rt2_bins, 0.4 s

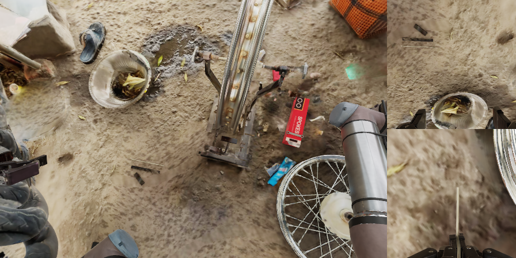R 665 -627 46, -1 0 -100, -79 61 1, 5. L 366 367 421, 47 3 -88, -2 100 2, 87. Camera 364 -80 845, 28 11 -95, 15 -99 -8

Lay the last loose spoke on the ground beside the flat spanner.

0 128 128 128 128 128 128 255 128 128 128 128 128 128 2
